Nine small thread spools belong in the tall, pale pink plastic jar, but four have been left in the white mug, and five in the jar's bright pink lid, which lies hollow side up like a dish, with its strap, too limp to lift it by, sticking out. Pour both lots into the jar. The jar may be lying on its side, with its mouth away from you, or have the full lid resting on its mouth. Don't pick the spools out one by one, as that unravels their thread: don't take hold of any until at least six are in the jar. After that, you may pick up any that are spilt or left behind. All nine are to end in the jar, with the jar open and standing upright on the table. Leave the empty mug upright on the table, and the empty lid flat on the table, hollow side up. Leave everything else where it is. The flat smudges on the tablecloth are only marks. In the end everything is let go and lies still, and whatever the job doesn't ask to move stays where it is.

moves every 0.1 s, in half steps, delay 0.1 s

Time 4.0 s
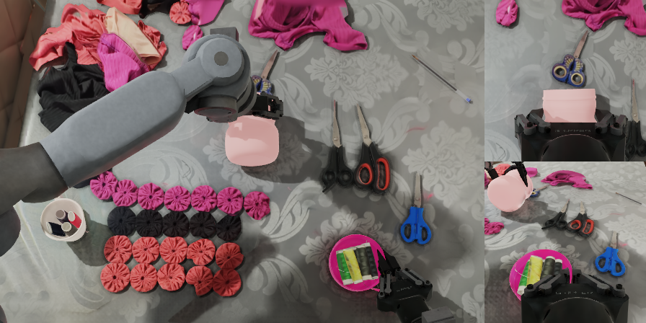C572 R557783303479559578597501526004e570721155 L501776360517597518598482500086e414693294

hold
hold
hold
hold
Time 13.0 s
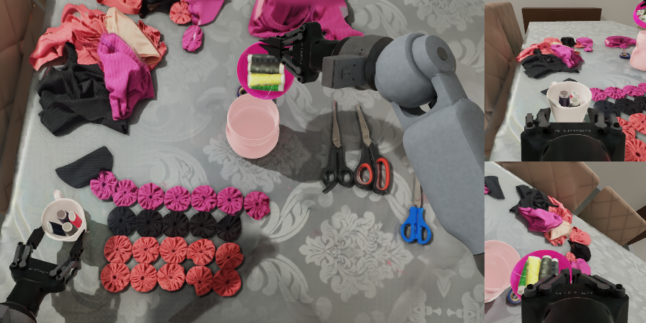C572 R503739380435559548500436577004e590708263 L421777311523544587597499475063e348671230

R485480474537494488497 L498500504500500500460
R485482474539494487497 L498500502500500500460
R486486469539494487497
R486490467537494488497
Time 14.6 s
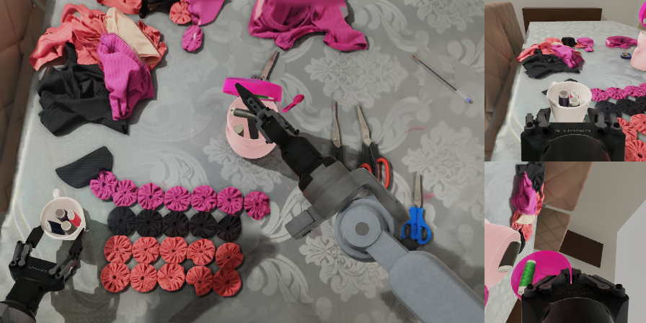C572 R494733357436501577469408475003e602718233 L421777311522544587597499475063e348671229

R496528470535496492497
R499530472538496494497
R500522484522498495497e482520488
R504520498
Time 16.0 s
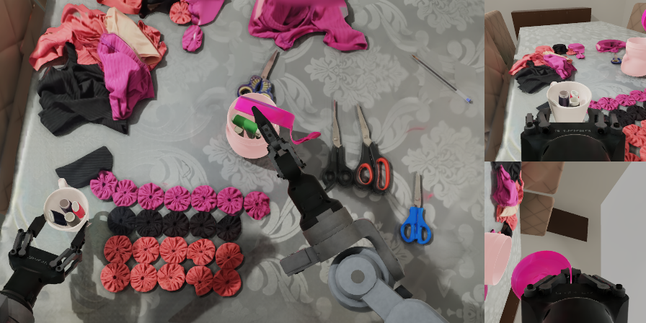C572 R502728345450487585487403478003e602721217 L426767314528544585594505466063e347664229

R560508449466516540497 L579442573513540523490
R561506451468516540497 L577442575513540523490
R561508453468518540497e502490417 L581446575513540523490
R559510451466518540497e498490416 L576446580513540525490
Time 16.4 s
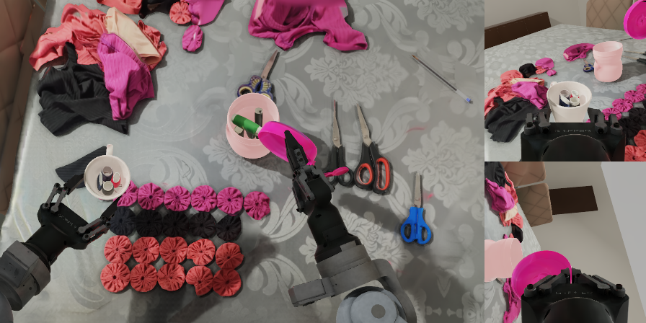C572 R514730336463497593515401502003e605719203 L443758327546546576577523440063e348666231

R559516453466518540497 L576452578513540523490
R557518453468518540497 L576454582513540523490
R557524455468520540497 L576466580513540525490e532586551
R555526457468518538497 L574468584513540523490e544588563
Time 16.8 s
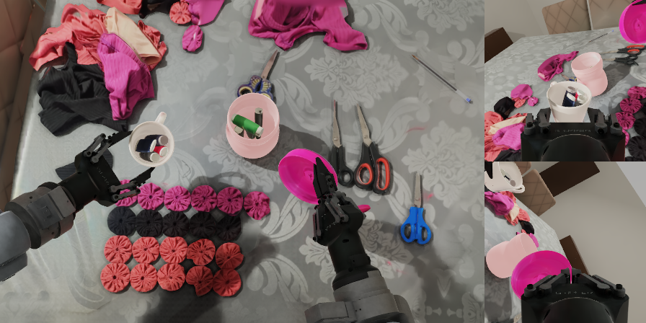C572 R526735327475511596545413522003e605716187 L461751339559551562549539422063e351677238

R554530459468518538497 L574476584513538523490
R554534459468518538497e486480431 L573482588513538525490
R552540460468518540497e480482432 L576490584511540525490
R554542461468520540497 L574496584511540525490
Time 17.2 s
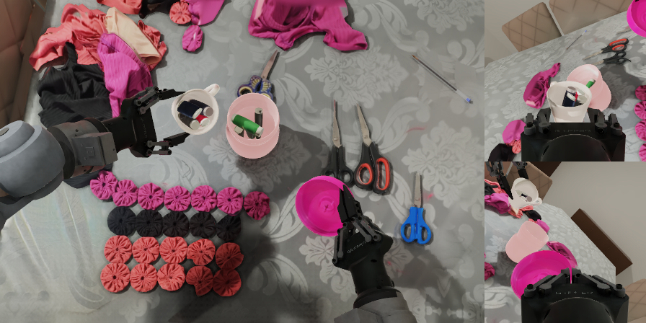C572 R537743318482529594571437533003e604711175 L478748353567558547514551415063e363691255

R552542464468520538497 L574498584511540525490
R552544462466518538497 L574500584511540525490e606504610
R552546464468518536497 L539498556506522513490e566502563
R552546466470518534497 L505498528
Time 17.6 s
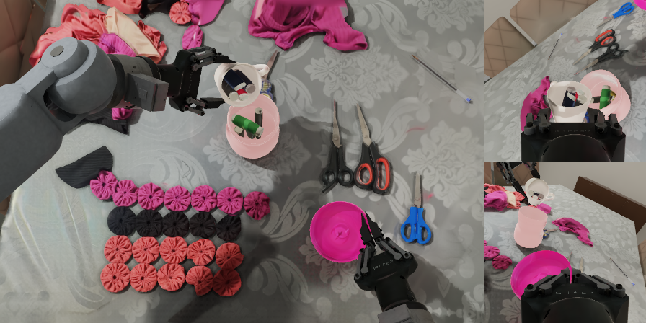C572 R546753310483546587589469534003e601707165 L494748367568567531481557420063e380694276

R543554471475514529497 L487500512
R541564475479512525497 L497496506
R532576480484510518497 L496496504
R524580485489508511497 L498494504
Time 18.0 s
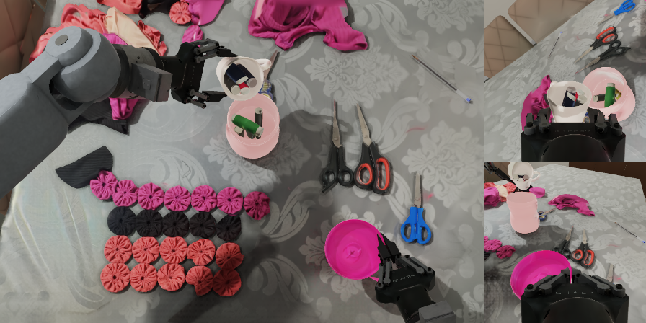C572 R554764305480556580596494529003e598705160 L494749368567568531480556420063e383694278

R514582486493504507497e497510506 L498494504
R511578489493504505497e497512508 L498496504
R507562493494502503497
R502544498
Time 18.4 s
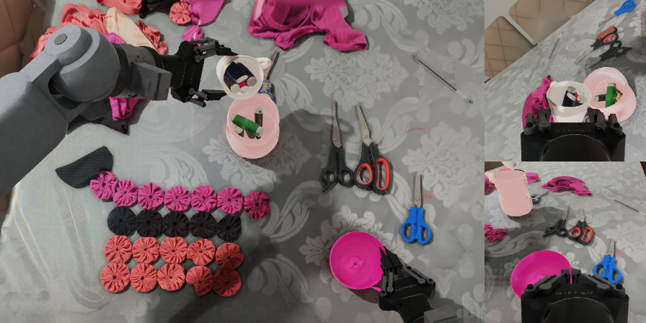C572 R557779302479559578597500526003e597707160 L494748369567567531480557420063e383694278

R500524500
R498510498
R500506496
R500506496
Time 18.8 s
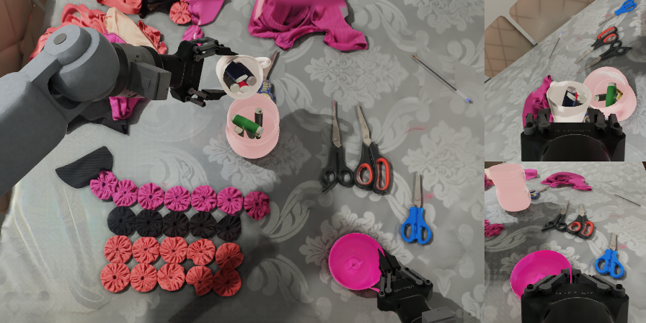C572 R557782303479559578597500525003e596709161 L494748369567567531480557420063e382694278

R500506496
R500506498
R500504498
R500504498
R500504498
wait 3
R498500498500500500514 L496512500515500508490
R498500498500500500514 L490524501528502517490
R500492500500500502512 L500522486530506519490
R502484504 L510506483530506519490
R502462504 L514492486532506518490
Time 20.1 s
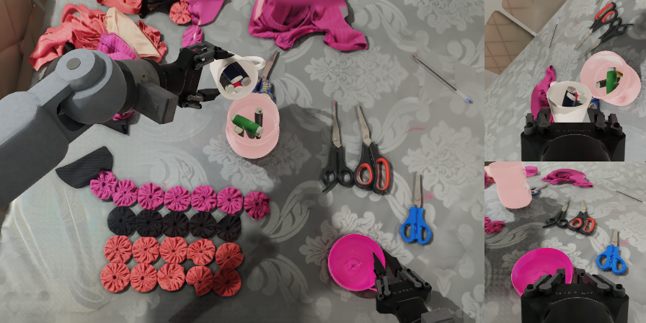C572 R557783301479560577597501525016e596708160 L491750371560567544473569432063e380694276

R500444504 L516494484532508518490
R508416483 L514496482532508516490
R513400458 L512496482532508516490
R517400440 L514500480532506518490
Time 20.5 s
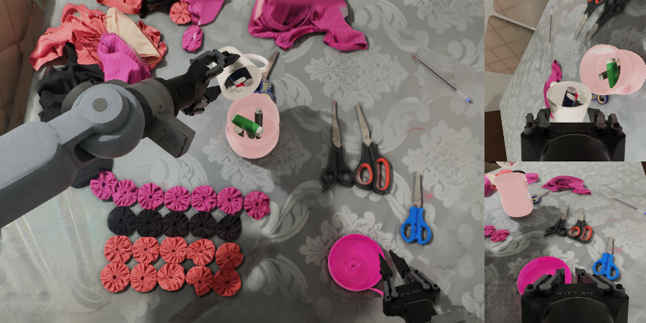C572 R558773298479560577597502525017e597702157 L493748370553562558461579452063e378694275

R514406434 L514500480532506516490e501516492
R509442461 L516498478532508516490e503520490
R503474490 L516500480532506516490
R498490504 L520498480534506514490
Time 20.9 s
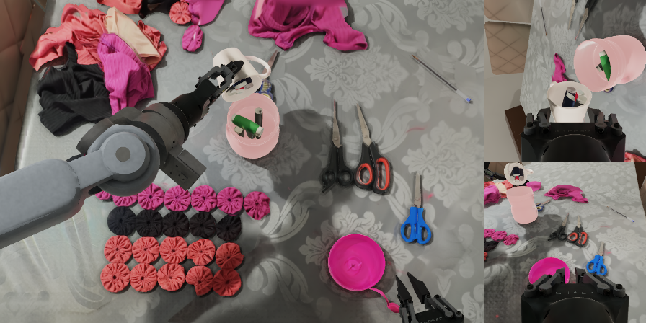C572 R561760288479560577597501525017e597687146 L493747369548553570449582474063e378696273

R496490504 L519502476532508514490
R498490504 L517504476532506514490
R500494504 L516502478534506514490e510538483
L517506476534506514490e511548475
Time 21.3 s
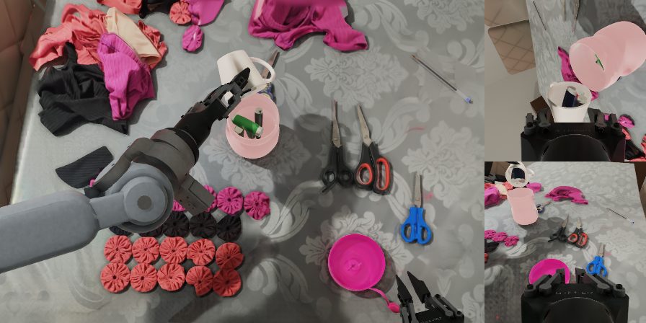C572 R561759288479560577597501526017e597687146 L496746366546538580439579497063e379698272

L511512477532504514490
L509508487517502508490
L503510492e503514492
L502500498e501510492
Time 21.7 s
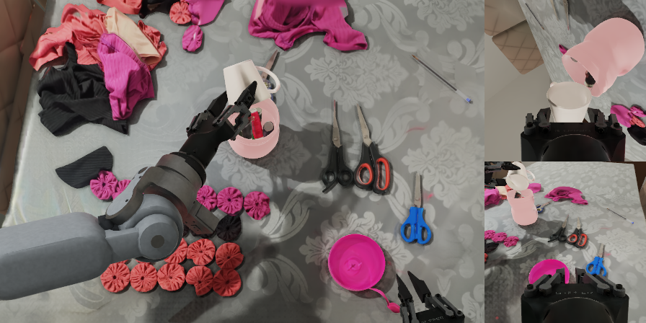C572 R561759288479560577597501526017e597687146 L497747363545528585433574512063e381704269

L504502498
L506500497
L504500498
hold
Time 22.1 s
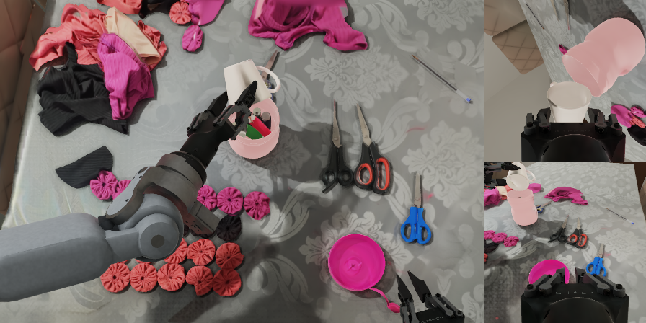C572 R561759288479559578597501526017e597687146 L497747363545528585434574511063e381705268

hold
L487484489491492479490
L472466483483482460490
L454466471480478452490e475542422
L447472464480478452490e474550402
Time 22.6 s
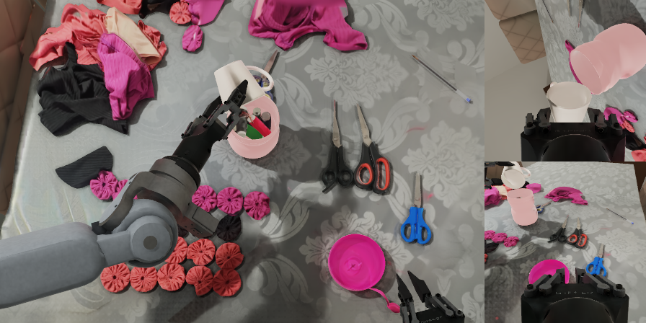C572 R561759288479559578597501526017e597687146 L493744361543526586448585500063e378707263

L432498452478476452490
L423502449480476450490
L421512443480478452490e469522375
L419510445480478452490e478522364
